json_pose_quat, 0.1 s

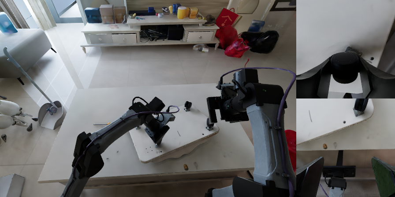R 273 -357 296, 44 -1 -90, -1 -100 1, 87. L 292 -92 113, -3 -46 -89, -86 -45 26, 48. Camera -47 -39 800, 68 -2 -73, -5 -100 -1
{"right": {"position": [0.273, -0.357, 0.296], "rotation": [0.005, 0.974, -0.002, 0.226], "gripper": 0.087}, "left": {"position": [0.292, -0.092, 0.113], "rotation": [0.212, 0.844, -0.481, 0.105], "gripper": 0.048}}

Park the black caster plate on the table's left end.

{"left": {"position": [0.288, -0.063, 0.154], "rotation": [0.206, 0.859, -0.452, 0.125], "gripper": 0.034}}
